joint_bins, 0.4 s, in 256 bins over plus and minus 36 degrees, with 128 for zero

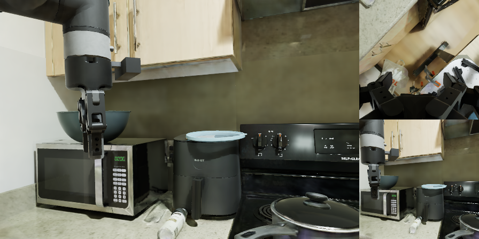R joints -203 -117 111 -85 -90 17, 329 7 317, 2 -1 -100, -65 -76 -1, 85. Camera 11 -291 368, 92 39 0, 39 -92 -2

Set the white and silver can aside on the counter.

132 148 124 108 132 116 255
